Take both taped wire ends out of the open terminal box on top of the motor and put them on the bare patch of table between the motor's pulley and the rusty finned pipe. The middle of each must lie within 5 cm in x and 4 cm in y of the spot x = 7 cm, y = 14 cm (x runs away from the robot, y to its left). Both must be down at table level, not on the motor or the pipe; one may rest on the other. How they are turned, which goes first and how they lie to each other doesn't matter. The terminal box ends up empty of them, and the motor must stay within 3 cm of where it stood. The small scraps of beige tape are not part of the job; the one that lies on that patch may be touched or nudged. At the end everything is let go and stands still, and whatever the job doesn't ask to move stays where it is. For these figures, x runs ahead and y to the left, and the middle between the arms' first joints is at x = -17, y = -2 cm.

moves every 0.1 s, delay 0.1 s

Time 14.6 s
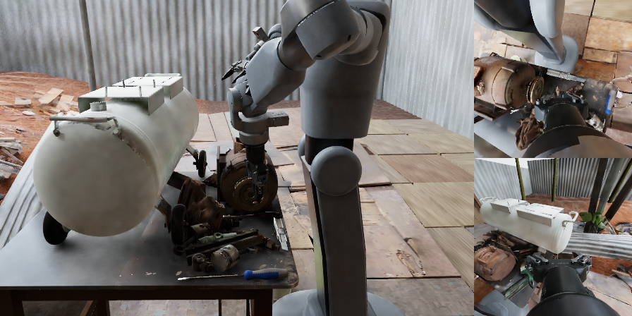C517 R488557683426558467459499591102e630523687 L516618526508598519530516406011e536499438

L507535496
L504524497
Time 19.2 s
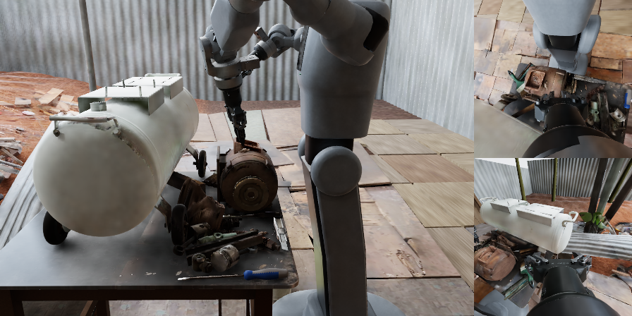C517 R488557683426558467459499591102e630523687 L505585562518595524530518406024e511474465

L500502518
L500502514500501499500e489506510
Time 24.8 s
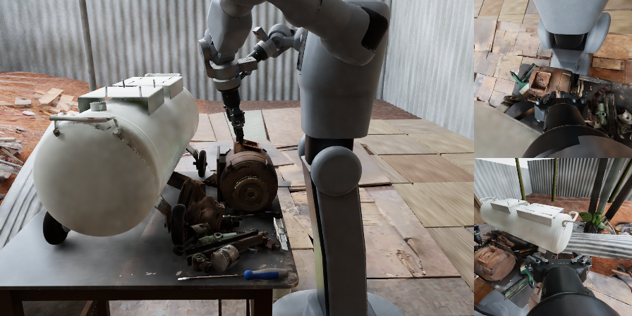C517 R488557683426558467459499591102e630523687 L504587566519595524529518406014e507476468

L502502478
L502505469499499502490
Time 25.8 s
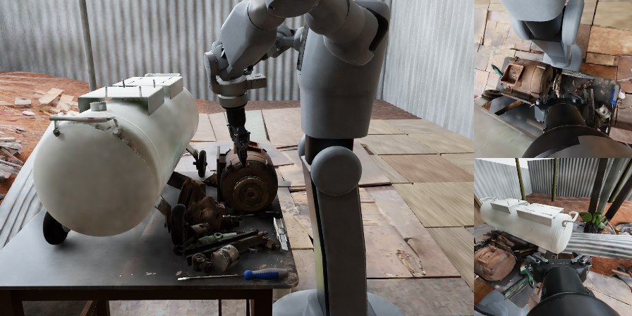C517 R488557683426558467459499591102e630523687 L506596541513597521530517406014e524482449

L505534483
L505520490
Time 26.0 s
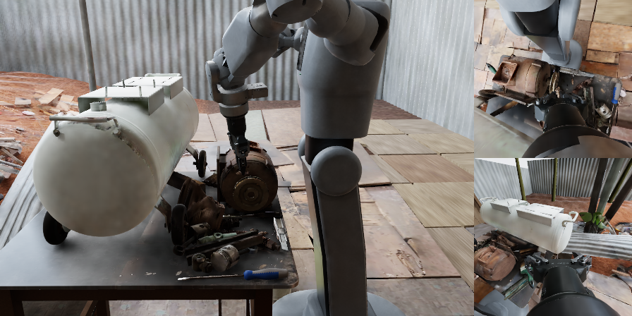C517 R488557683426558467459499591102e630523687 L506604537511597521529517406014e525485447

L503522493499499501490
L500531493
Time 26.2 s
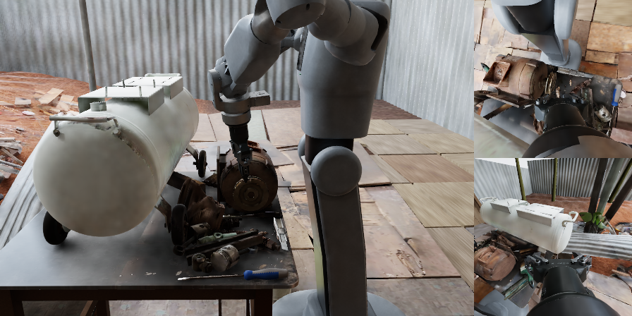C517 R488557683426558467459499591102e630523687 L506606536511597521529517406014e525487447

L505537490499499500490e494520499
L501523493e498514498
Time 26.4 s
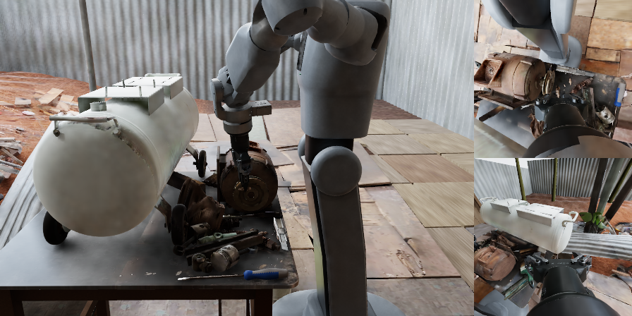C517 R488557683426558467459499591102e630523687 L507615534510598520529516406014e523490447

L501523496500498501490
L498531497
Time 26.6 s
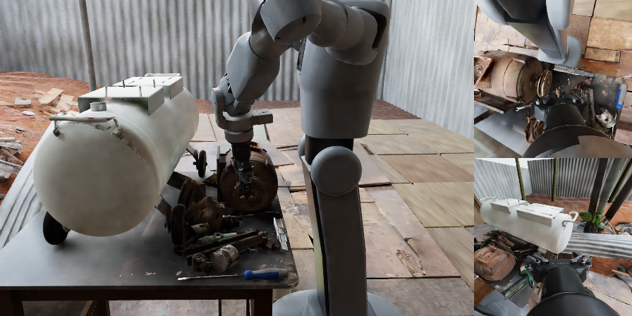C517 R488557683426558467459499591102e630523687 L506618534508598520529517406014e522493447

L503535495
L500523496499499500490
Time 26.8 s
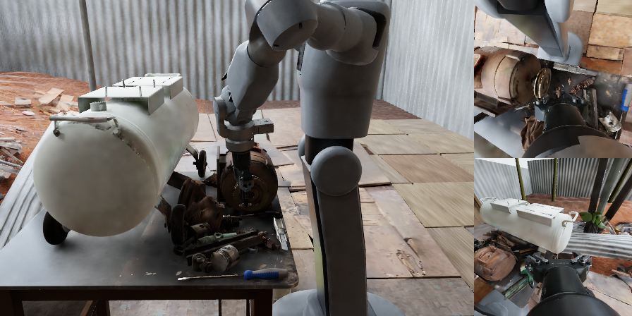C517 R488557683426558467459499591102e630523687 L507626533509598520530517406014e520496448

L499519497
L499519499
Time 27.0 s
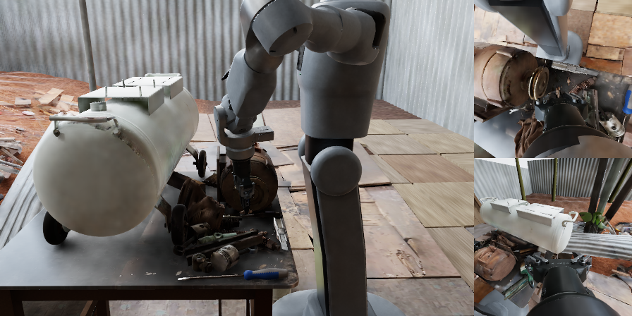C517 R488557683426558467459499591102e630523687 L507629533508598520530517406014e518498449

L500519498
L500516499
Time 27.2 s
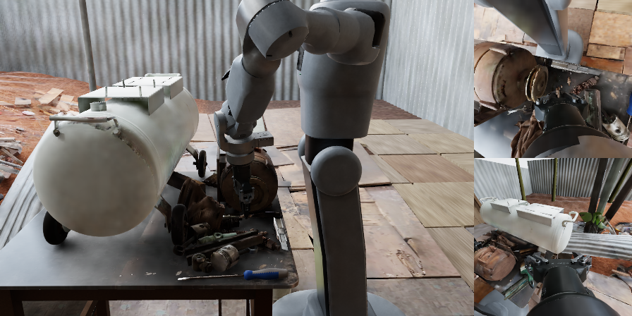C517 R488557683426558467459499591102e630523687 L508632533508598520530516406014e517499450

L499513499
L499510499
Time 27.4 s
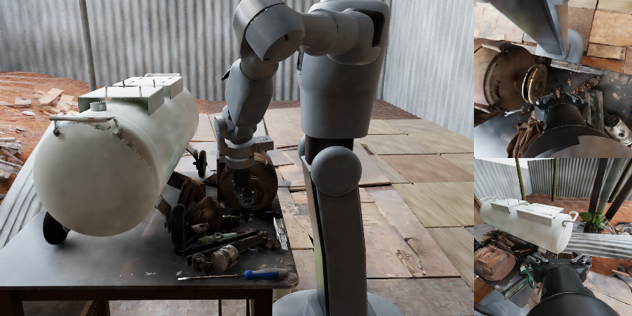C517 R488557683426558467459499591102e630523687 L508635533509598520530516406014e516501451

L499508498e492498507
L499507498e492497508
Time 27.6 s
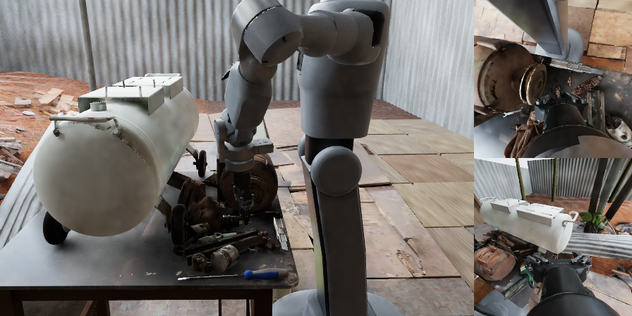C517 R488557683426558467459499591102e630523687 L508637533509598520530516406014e514501452

L498507498
L498507499
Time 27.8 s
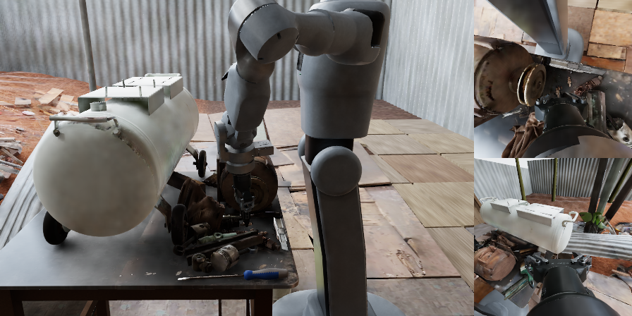C517 R488557683426558467459499591102e630523687 L507638533508598520530516406014e513501453

L500507499
L500505499
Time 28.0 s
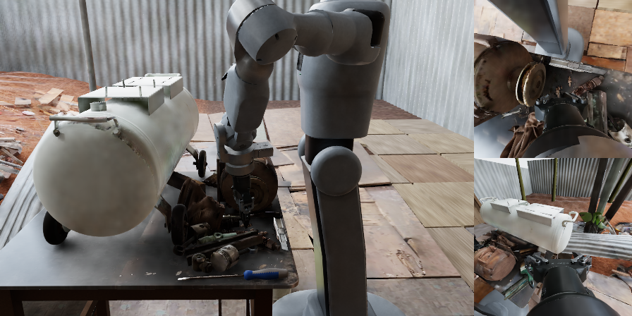C517 R488557683426558467459499591102e630523687 L507639533509598520530516406014e513501454

L500503499e495497505
L499502499e496496504
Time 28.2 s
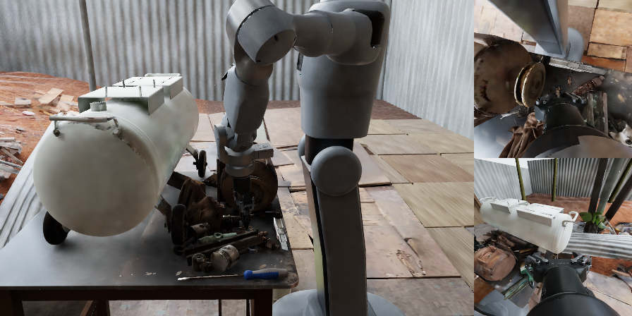C517 R488557683426558467459499591102e630523687 L508639533509598520530516406014e512501454

L498501498
L498501498
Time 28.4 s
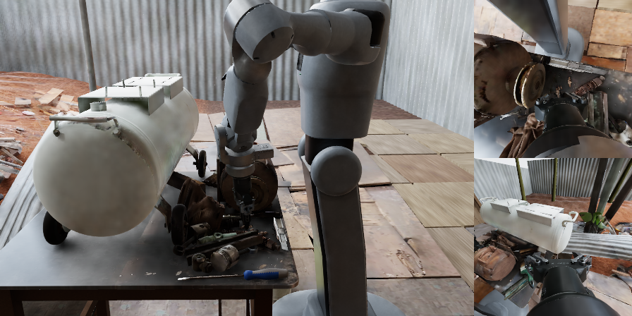C517 R488557683426558467459499591102e630523687 L508639533509598520530516406014e512501455

L499501499
L499501499
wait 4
L499500499500500500516
L499500499500500500516
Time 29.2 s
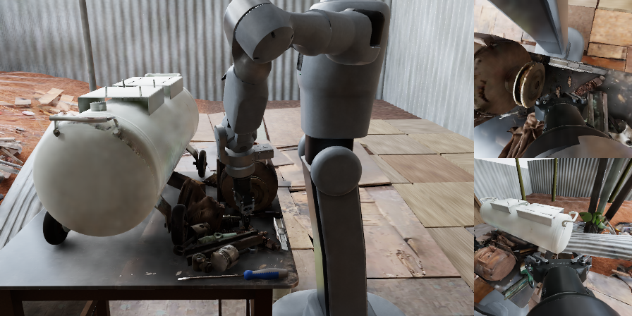C517 R488557683426558467459499591102e630523687 L508640533508598520530516406014e512501455

L499500500500500500513
hold
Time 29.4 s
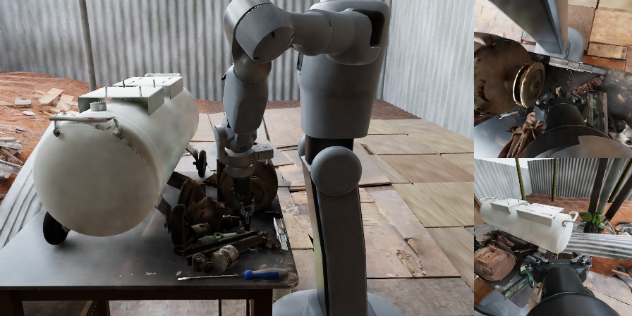C517 R488557683426558467459499591102e630523687 L507640533508598519530516406028e512501455

hold
hold
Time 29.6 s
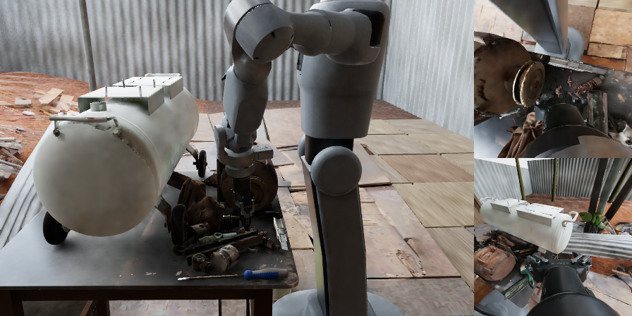C517 R488557683426558467459499591102e630523687 L507640532508598519530516406028e512500454

hold
L500477498
L499454495
L498444493
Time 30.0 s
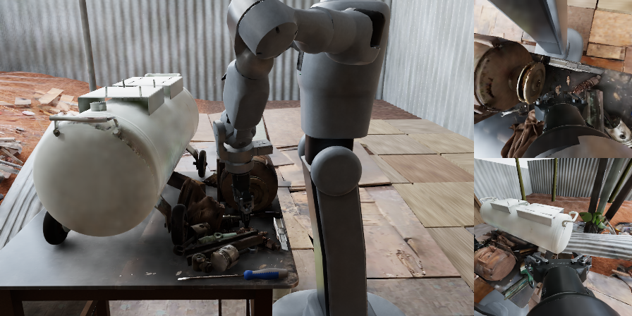C517 R488557683426558467459499591102e630523687 L506631531508598519531516406028e516495451

L498444491
L499467495
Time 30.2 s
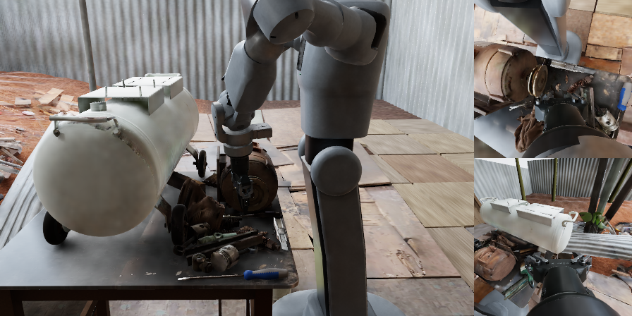C517 R488557683426558467459499591102e630523687 L506619529509598519531516406028e523490448

L501491500
L503500500
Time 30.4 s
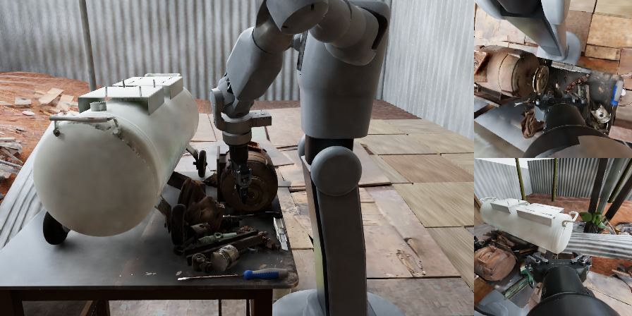C517 R488557683426558467459499591102e630523687 L506617529508598520530516406028e525488446

L502500499
hold
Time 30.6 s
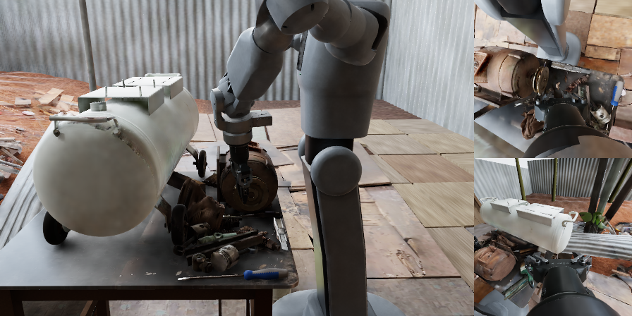C517 R488557683426558467459499591102e630523687 L506617529508598520530516406028e525488446

hold
hold
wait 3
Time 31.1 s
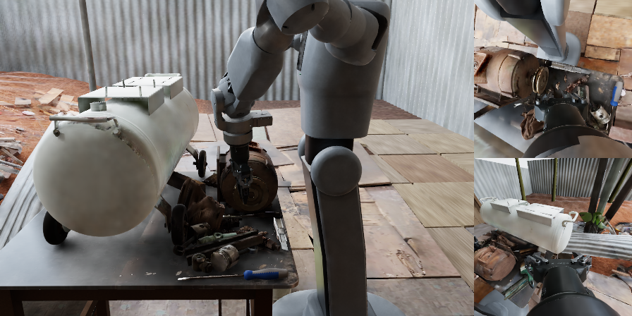C517 R488557683426558467459499591102e630523687 L506617529508598520530516406028e526488446

hold
hold
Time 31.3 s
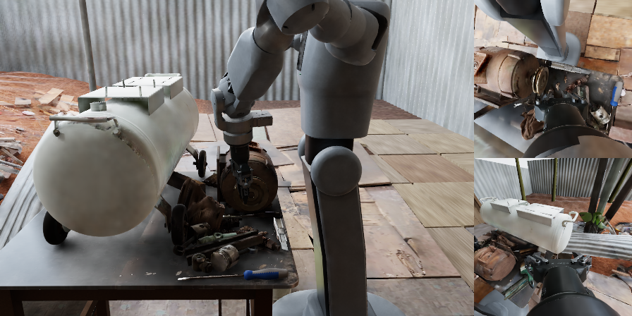C517 R488557683426558467459499591102e630523687 L506617529508598520530516406028e526488446

hold
hold
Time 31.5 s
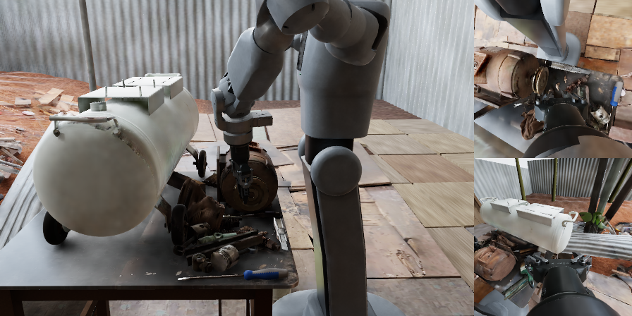C517 R488557683426558467459499591102e630523687 L506617529508598520530516406028e526488446

hold
hold
